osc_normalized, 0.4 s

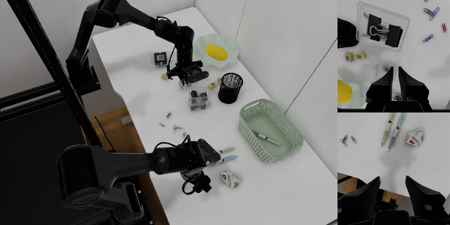R 206 -296 108, 14 10 -99, 31 -95 -5, 64. L 360 72 82, 4 -3 -100, -100 0 -4, 12. Camera 38 -514 883, 21 50 -84, 92 -40 -1

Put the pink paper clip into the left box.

[0.000, 0.000, 0.000, 0.000, 0.000, 0.000, -0.28, -0.220, -0.164, -0.008, 0.013, 0.027, 0.214, 0.57]
